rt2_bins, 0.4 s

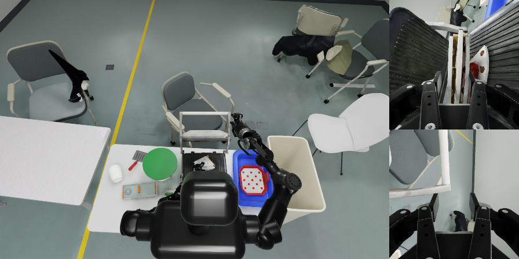R 612 -169 427, 86 26 -44, 45 0 89, 47. L 397 -22 214, 87 -43 -25, -38 -25 -89, 41. Camera -135 25 1423, 55 2 -84, 7 -100 2

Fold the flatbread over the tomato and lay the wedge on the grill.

0 129 134 130 123 131 131 117 128 128 128 128 128 128 133
